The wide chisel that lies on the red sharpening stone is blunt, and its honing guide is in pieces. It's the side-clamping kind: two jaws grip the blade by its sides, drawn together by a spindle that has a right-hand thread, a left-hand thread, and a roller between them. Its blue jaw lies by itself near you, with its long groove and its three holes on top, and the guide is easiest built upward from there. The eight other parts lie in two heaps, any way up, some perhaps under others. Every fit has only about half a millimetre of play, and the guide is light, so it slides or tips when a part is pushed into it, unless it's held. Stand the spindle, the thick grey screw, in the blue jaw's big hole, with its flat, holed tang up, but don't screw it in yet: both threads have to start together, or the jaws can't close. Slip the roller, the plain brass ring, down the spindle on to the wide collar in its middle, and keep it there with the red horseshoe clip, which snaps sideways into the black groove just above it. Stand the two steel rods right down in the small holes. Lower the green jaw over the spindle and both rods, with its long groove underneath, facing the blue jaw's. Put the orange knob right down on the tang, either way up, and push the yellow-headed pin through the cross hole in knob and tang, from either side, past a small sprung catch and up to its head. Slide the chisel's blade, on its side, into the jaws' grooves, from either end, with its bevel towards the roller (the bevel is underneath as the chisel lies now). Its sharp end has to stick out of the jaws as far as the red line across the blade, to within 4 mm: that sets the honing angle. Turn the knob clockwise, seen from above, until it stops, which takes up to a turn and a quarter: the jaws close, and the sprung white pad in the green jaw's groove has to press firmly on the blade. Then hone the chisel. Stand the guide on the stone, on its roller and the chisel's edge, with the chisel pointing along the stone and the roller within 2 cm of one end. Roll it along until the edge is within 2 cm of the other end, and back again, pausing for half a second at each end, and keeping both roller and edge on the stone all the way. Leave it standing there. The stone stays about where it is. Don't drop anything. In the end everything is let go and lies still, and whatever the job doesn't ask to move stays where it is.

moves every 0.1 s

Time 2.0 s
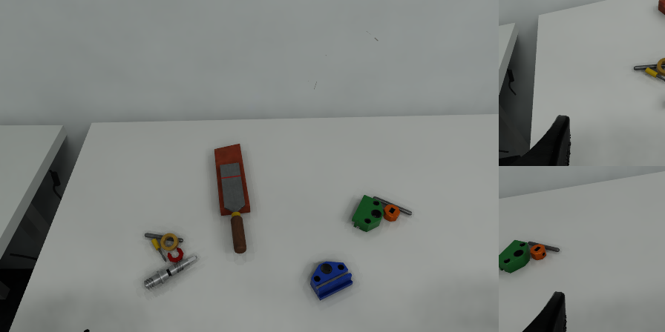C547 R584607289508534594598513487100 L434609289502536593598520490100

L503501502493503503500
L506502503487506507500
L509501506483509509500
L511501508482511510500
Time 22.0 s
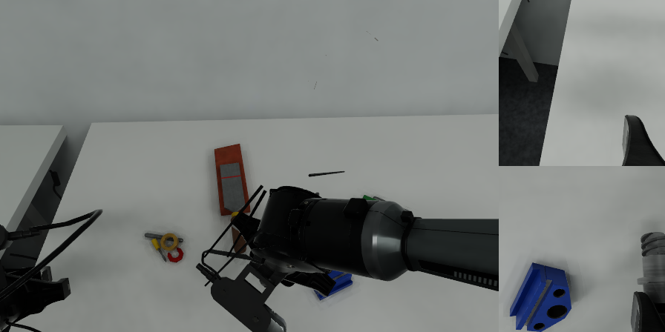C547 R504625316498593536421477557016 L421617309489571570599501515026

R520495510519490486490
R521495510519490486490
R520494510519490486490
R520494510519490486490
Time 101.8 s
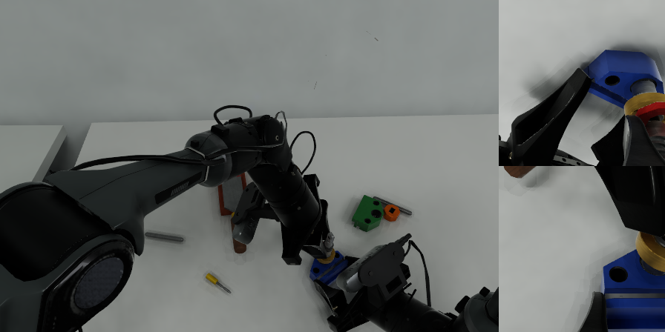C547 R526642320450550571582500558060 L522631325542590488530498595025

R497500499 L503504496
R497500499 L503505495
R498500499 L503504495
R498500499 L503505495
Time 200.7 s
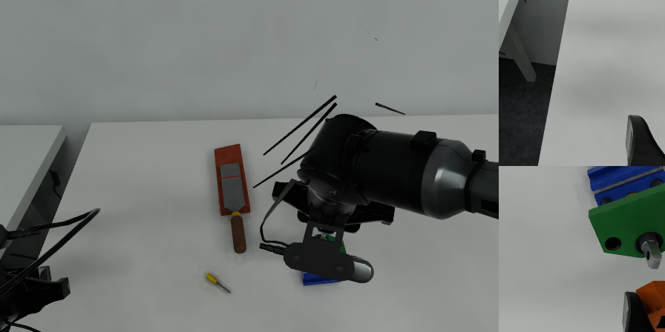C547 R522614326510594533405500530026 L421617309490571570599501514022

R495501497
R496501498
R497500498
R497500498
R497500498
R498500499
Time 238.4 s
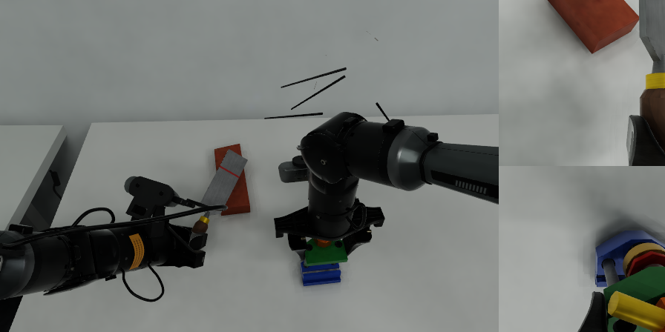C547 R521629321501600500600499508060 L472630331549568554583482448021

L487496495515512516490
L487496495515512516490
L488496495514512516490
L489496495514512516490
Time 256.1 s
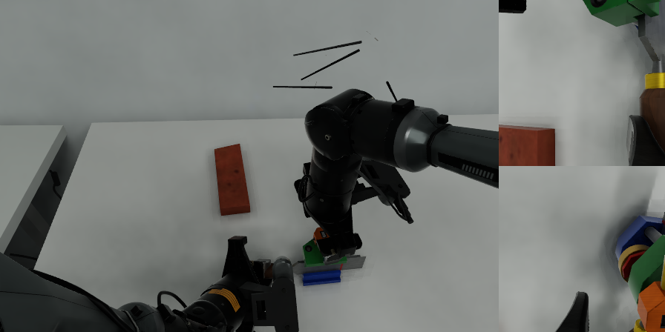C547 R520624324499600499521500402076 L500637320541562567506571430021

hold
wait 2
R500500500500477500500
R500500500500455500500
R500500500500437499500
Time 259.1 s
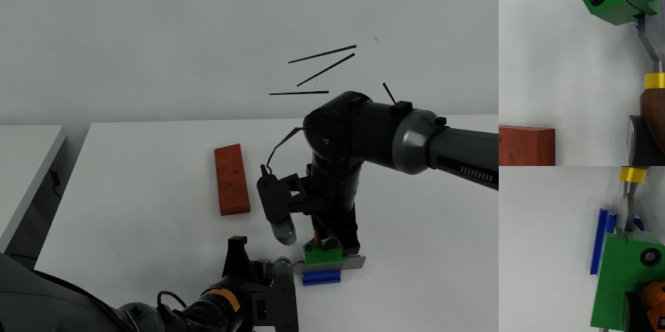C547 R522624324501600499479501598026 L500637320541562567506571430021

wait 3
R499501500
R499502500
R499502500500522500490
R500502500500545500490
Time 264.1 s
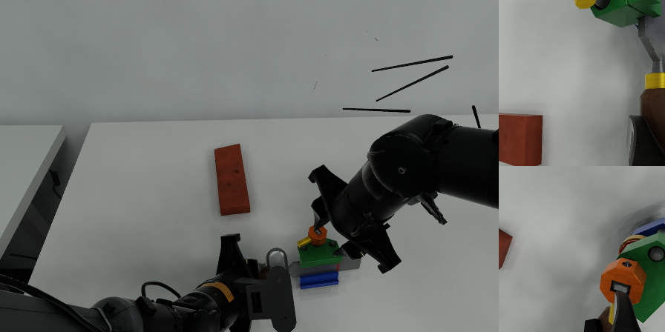C547 R522616319477595522555532422036 L498634317539570560512561422021

R512498498519484506500 L501474518491482481490
R512498498520485505500 L501476517490482481490
R512498498521486504500 L501477517490482481490
R511498499522486502500 L501477517490482481490
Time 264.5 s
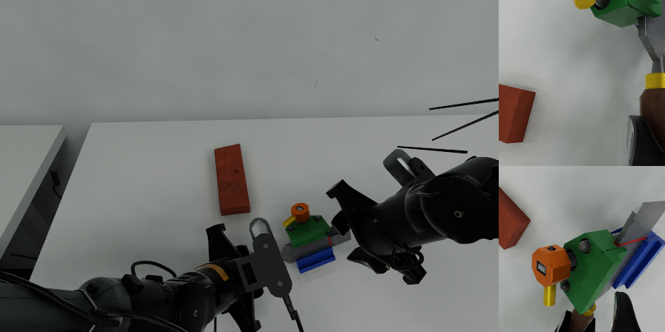C547 R526616318467587537564549441036 L496633319538573556536544418021

R511497499523487500500 L502476517491482482490
R512496499523487499500 L502475517491483482490
R513496499523488498500 L502475517491483483490
R512496499523488496500 L501475517490482482490
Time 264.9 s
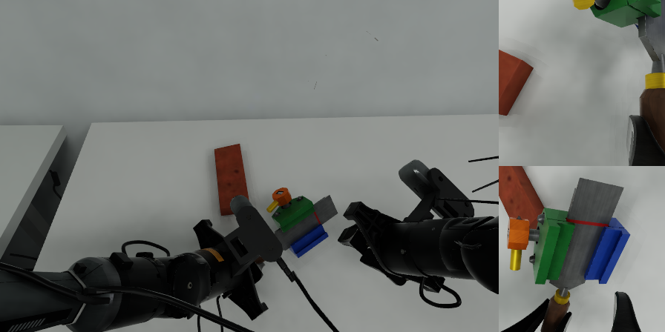C547 R530616316462577551572560464036 L495631321539577551557524421021

R512496499523489495500 L502475517491483484490
R512496499524489493500 L502475517491483483490
R512496498524489491500 L501476517491483484490
R512496498524490489500 L501476517490483484490
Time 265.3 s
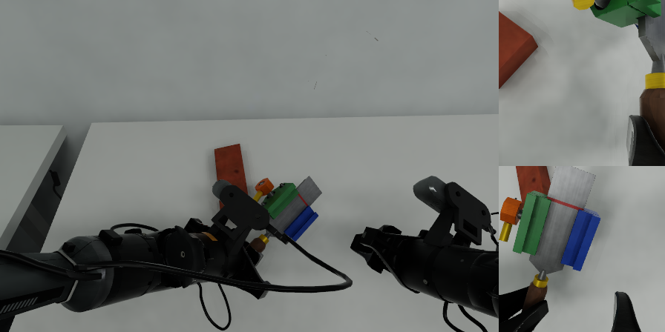C547 R534616315460566563579560488036 L494629323540579546573503432021

R513496499524492489500 L500476517490483484490
R513496498523493488500 L501476517490483485490
R512496498522493487500 L500476517490484485490
R512495498522493485500 L500477517490484486490
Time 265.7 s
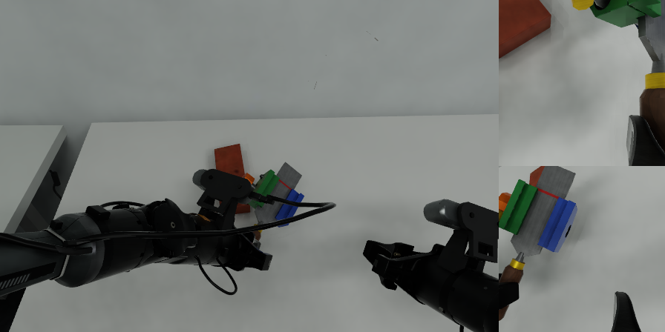C547 R538615314462556574586550507036 L493627325543581541584481450021

R513496498521493485500 L500478516491486487490
R513496497520493484500 L500479516490485487490
R512496497520494483500 L500480515489485487490
R511497496519494482500 L500480515488485487490
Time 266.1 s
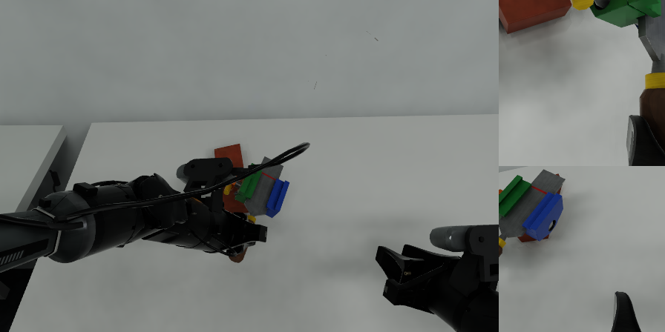C547 R542614313464545582592531523036 L492625327545582535588463471021

R512498497519495481500 L500480515488486487490
R513500497517495480500 L500481515488486487490
R513500497516495479500 L500480515488486487490
R509500498511497485500 L500480514488487487490
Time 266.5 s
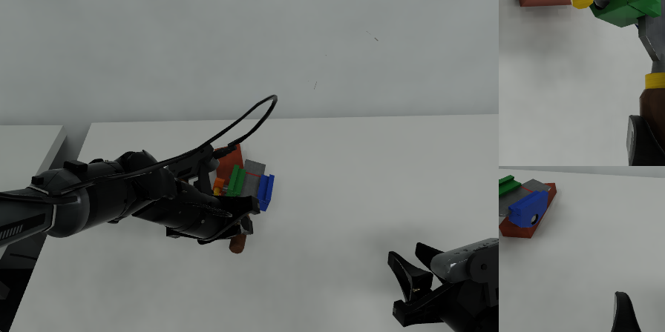C547 R545614312467537587594508532036 L491623330549582528586450496021

R506501499506499492500 L500480513488487488490
R503501499503500496500 L500480513488487488490
R502502499 L500481513487488488490
R502502499 L500481512487488488490
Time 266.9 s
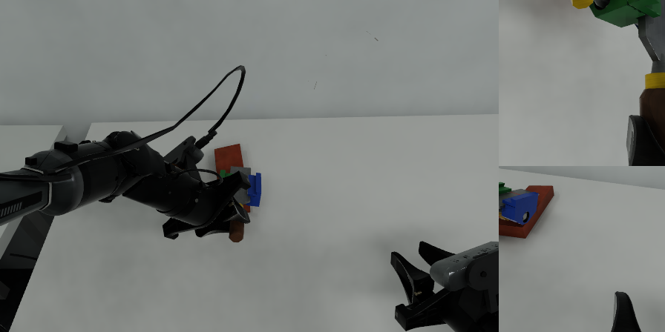C547 R546613312468535588594503533036 L490621332554581522579442521021

R503503499 L500480512487489489490
R502502499 L501482510492493491490
L501482509492494491490
L501482509490493491490
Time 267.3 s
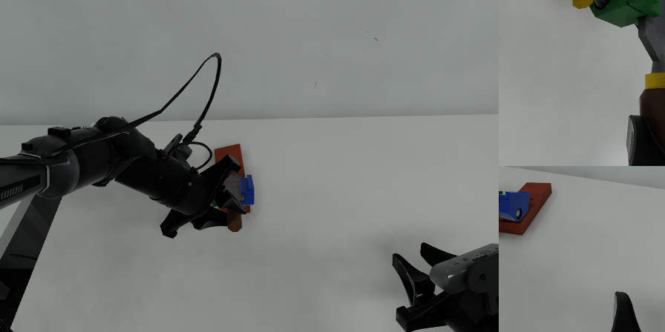C547 R546614311469535588594501533036 L489620334558580516570441540021

L502482508492495492490
L503483506497498494490
L504485505502501496490
L504485504504502497490
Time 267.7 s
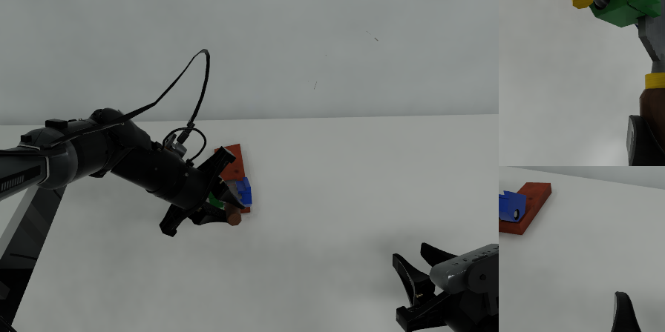C547 R546614311469535588594501533036 L488619335559579513566442549021

L504486505504502497490
L504486504504502497490
L503487504504502498490
L502491502504502499490
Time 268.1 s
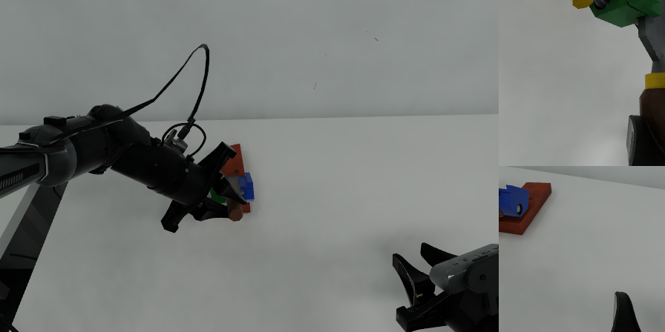C547 R546614311469535588594501533036 L489617336561578514565440547021

L501493501503502499490
L500496501
hold
hold
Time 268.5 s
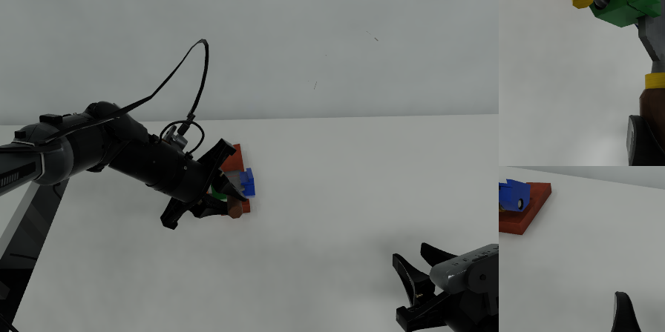C547 R546614311469535588594501533036 L489616336562577515565439545021

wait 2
L500503500
L500506501501499501490
L500507502
L500510502502499501490
L499513501
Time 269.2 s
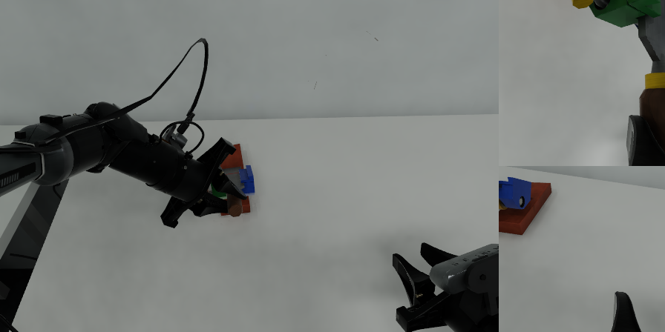C547 R546614311469535588594501533036 L489616337562577517565438543021

L499514500
L499514500
L499515500499499502490
L499516499
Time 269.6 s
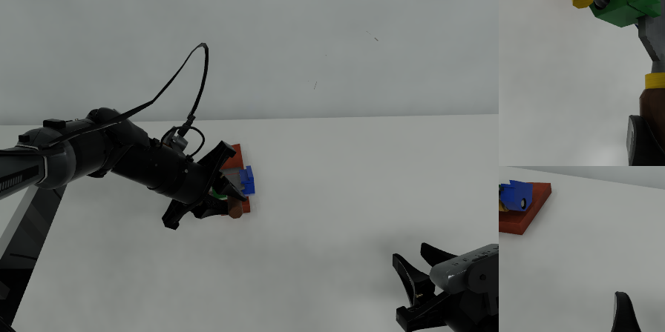C547 R546614311469535588594501533036 L489618337562576518565437543021

L499516499
L499516498
L500515497
L500513497
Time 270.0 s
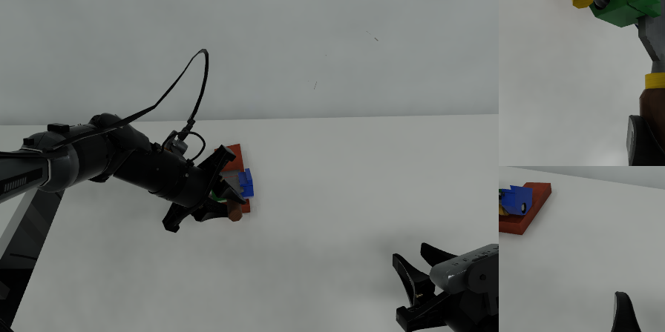C547 R546614311469535588594501533036 L489620338561577519565437543021

L500511498
L500510498
L500509498
L500509498
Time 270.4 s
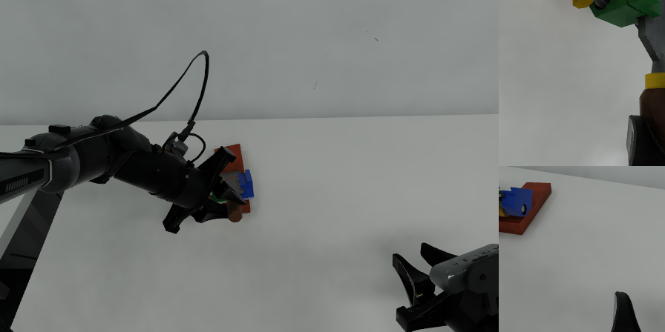C547 R546614311469535588594501533036 L489621338561577519565438543021

L500509497
L501508497
L501505497
L501503498
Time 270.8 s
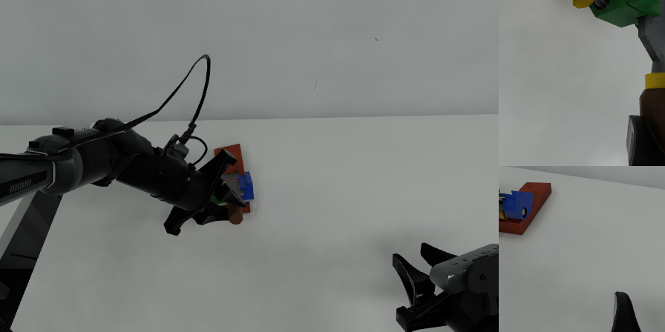C547 R546614311469535588594501533036 L489622337561577519565438543021

L500503498
L500503498
L500502498
L500502498
L500502498
L500502499
L500502499
L500502499
L500502499
L500502499
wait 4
L500501499500500500516
L500501499500500500516
L500501499500500500513
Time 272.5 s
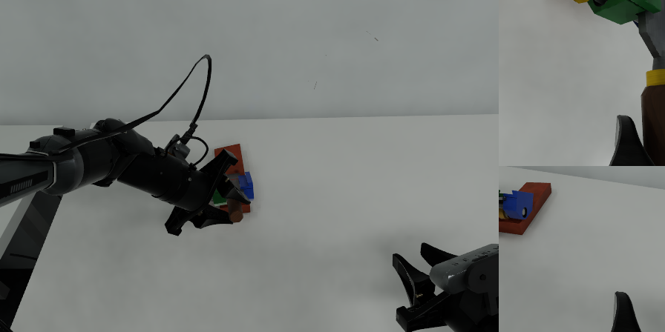C547 R546614311469535588594501533036 L489622337561577519565438543035

hold
L498501500
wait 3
L490489496
L482478492
L481475494501501505540
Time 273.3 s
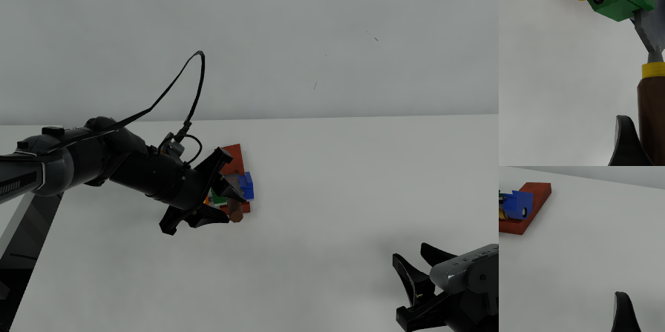C547 R546614311469535588594501533036 L487619337561577520565437543042

L482478497503503510540
L490491505505504516534
L495498513508505520515
L501502517510506522505
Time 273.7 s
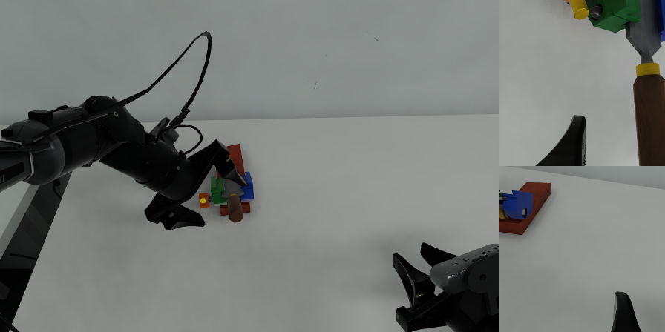C547 R546614311469535588594501533036 L484616337549585521577447537083

L501506519510505522500
L501508521510504523500
L500507522511504523500
L501506522511504523500
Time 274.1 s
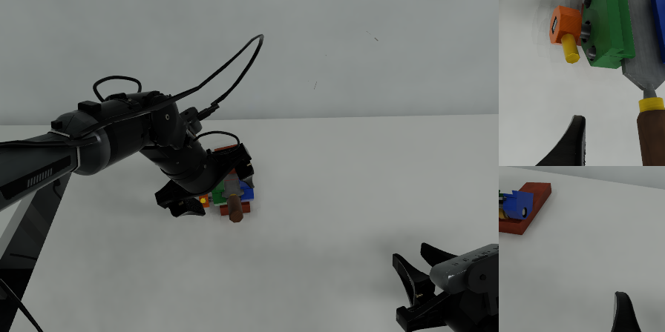C547 R546614311469535588594501533036 L485619342528592527590465526083

L500505523511505522500
L500504522511504521500
L500503519509503518500
L500502515508502516500
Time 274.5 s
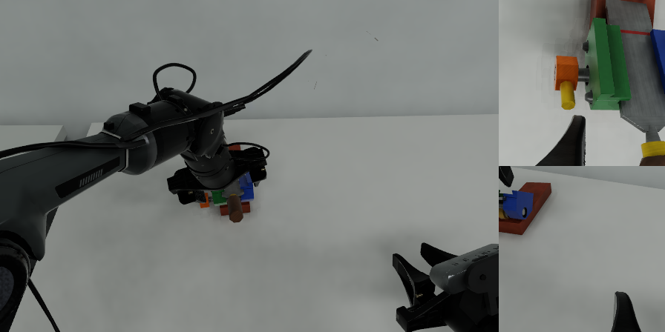C547 R546614311469535588594501533036 L485622348510593535597483518083

L499500511505501511500
L499499510505501509500
L499499510505501509500
L500499511505502510500
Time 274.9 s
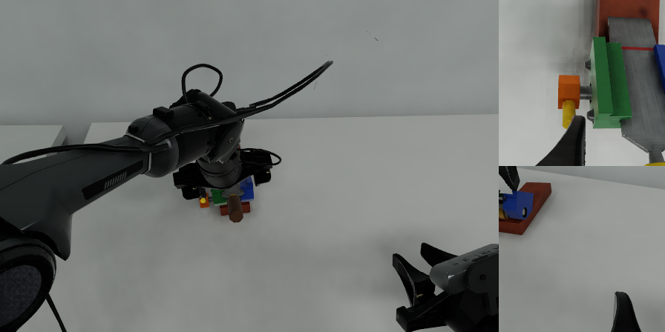C547 R546614311469535588594501533036 L485623351501592539599492515083

L500500512506502511500
L500499510505501509500
L499497507504500506500
L499496505502500503500
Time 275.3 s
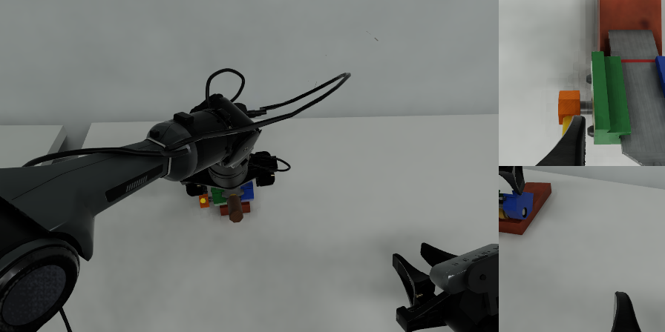C547 R546614311469535588594501533036 L486624353495590542599500513083

L499495504
L499496503
L499496503
L499497503
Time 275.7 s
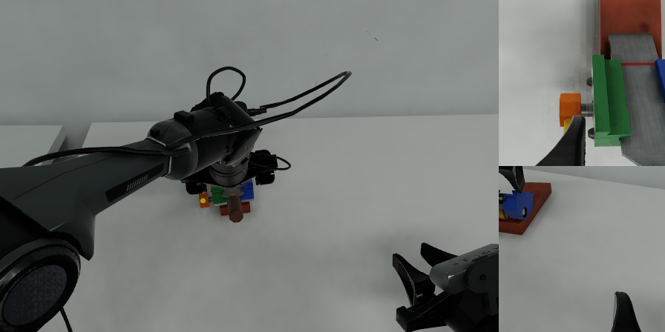C547 R546614311469535588594501533036 L486623353494590543599500513083

L500498502
hold
hold
hold
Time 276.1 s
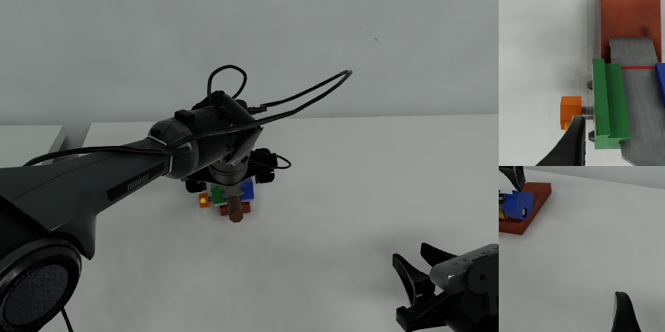C547 R546614311469535588594501533036 L485623353494590543599501513083

L499505503
L499510506
L499509506
L499509508
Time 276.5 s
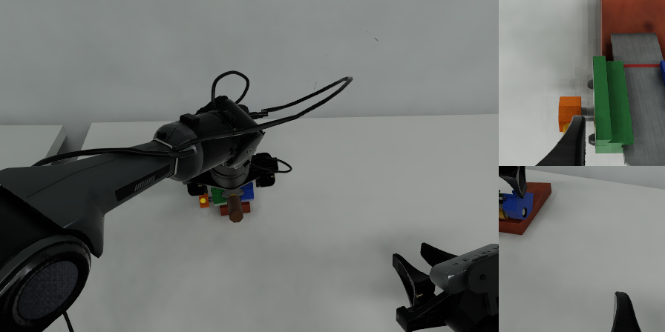C547 R546614311469535588594501533036 L486626354493590542599502513083

L499507508
L499507508
L498507508
L498507508
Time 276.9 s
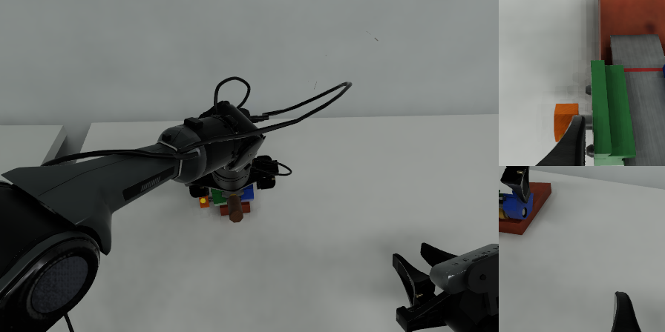C547 R546614311469535588594501533036 L486628355493590542599502512083

L498507508
L498504508
L498502506
L499499505
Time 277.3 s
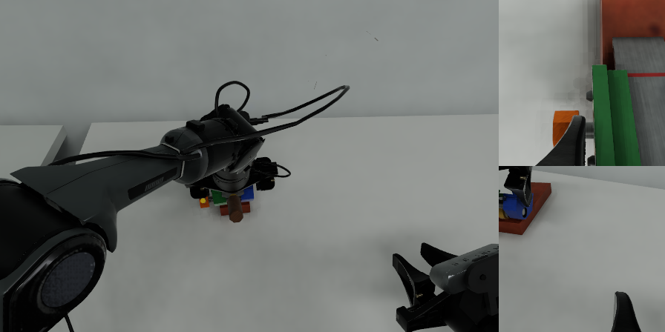C547 R546614311469535588594501533036 L486630356493590542599502512083

L499499504
L499499504
L499499504
L499499503
L499499502
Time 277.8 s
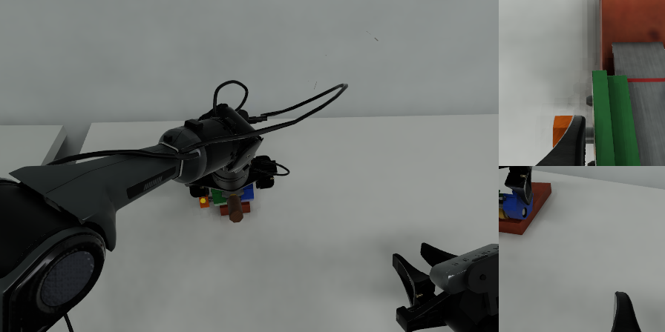C547 R546614311469535588594501533036 L485630357494590543599501512083

hold
L500500501501499500495
L500500500500499500495
L500500500500500500495
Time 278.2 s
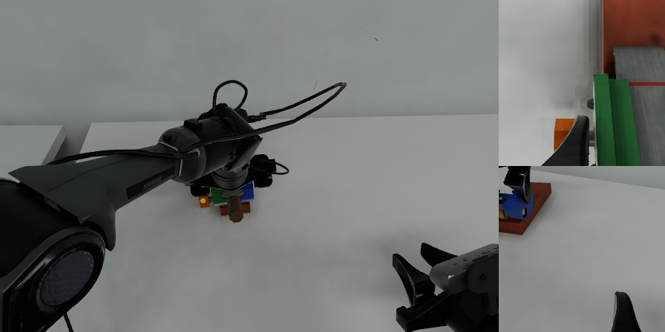C547 R546614311469535588594501533036 L485630357494590544599501513079

L500501499500500500495
L500501499500500500495
L500501499500500500495
L500501499500500500495
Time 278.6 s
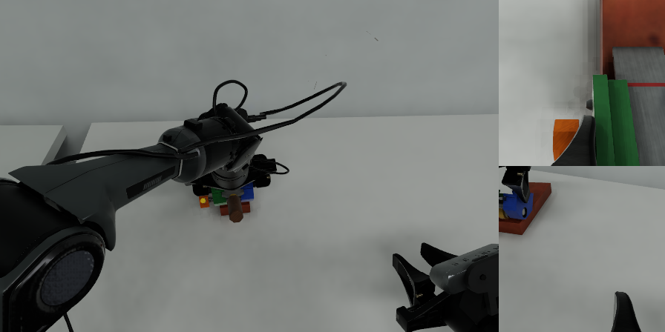C547 R546614311469535588594501533036 L485630357494590544599500513073

L500501499500500500495
L500501499500500500495
L500501499500500500495
L499500499500500500508
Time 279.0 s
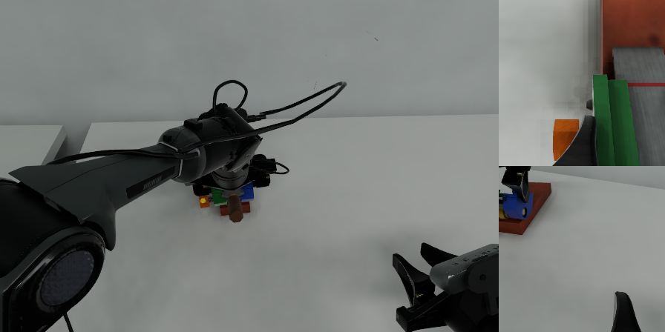C547 R546614311469535588594501533036 L485630357494590544599500514072

hold
hold
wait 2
L499501501498500500500
L498501504497500500500
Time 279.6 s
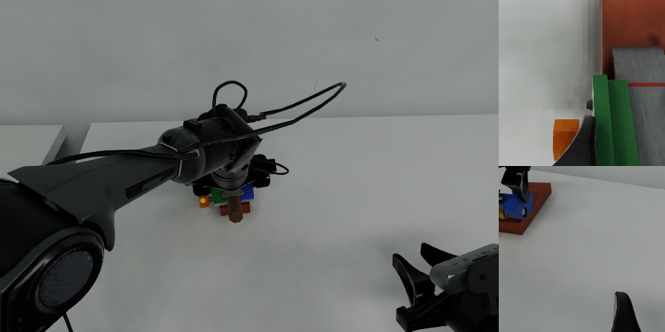C547 R546614311469535588594501533036 L485630357494590544599500513072

L498500509
L497500514
L496500517
L496500519
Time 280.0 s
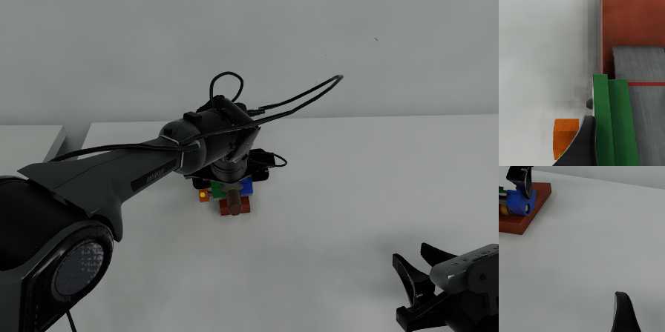C547 R546614311469535588594501533036 L485630361494590543599501513072

L496500519
L497500519
L497500518
L497500518498500499500
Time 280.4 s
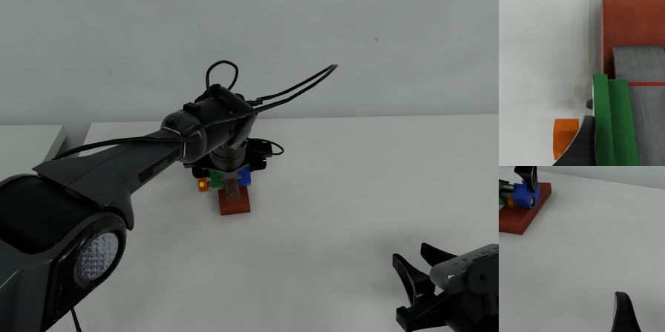C547 R546614311469535588594501533036 L484630367494590543599501513072

L498500513
L497500512
L498500511
L498500511
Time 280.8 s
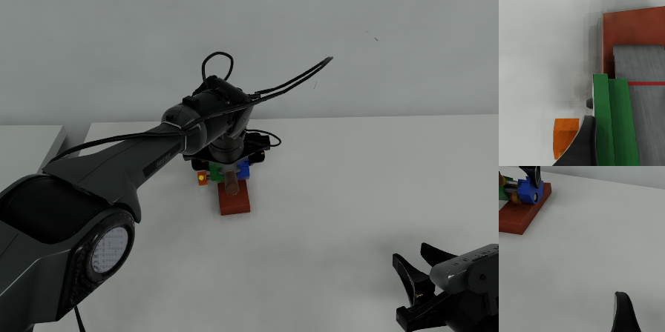C547 R546614311469535588594501533036 L483630371494591542599501513072

L498500508
L498500508
L498500509
L498500510
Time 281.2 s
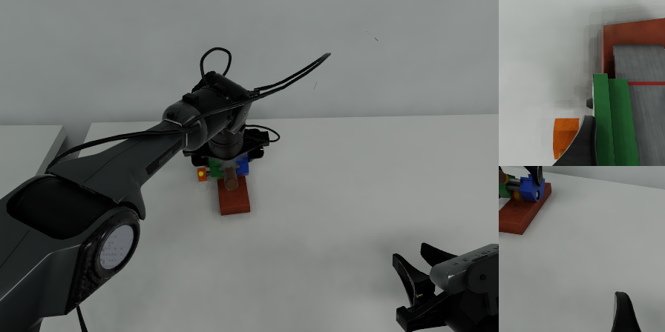C547 R546614311469535588594501533036 L483630373494591541599501513072

L498500510
L499500507
L499500504
L499500502
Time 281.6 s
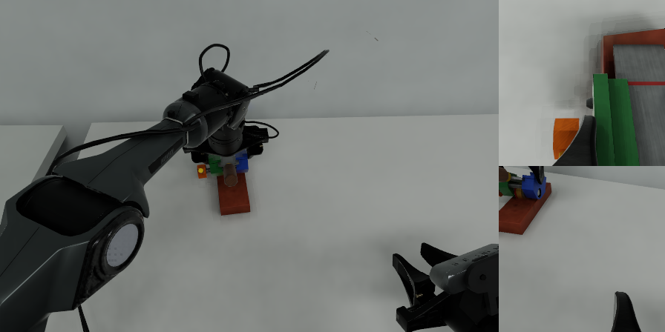C547 R546614311469535588594501533036 L483630375494591541599501513072

L499501502
L499501502
hold
hold
